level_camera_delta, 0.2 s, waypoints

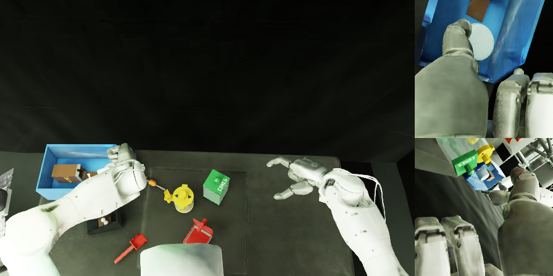R 236 1057 403, -64 76 -7, 10 -1 -99, 93, tips -68 -41 197, -70 -152 196, -28 -80 96, -7 -84 89, 10 -90 78. L -334 1144 505, -80 57 21, 26 1 97, 86, tips -56 46 198, -56 147 198, -26 77 97, -6 78 93, 13 85 83. Camera 1311, 1 88 47, 100 -1 0

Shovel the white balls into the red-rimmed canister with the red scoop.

R500500500500500500502i500500500r500500500 L501467493499500495499t500501500i500499500r500500500
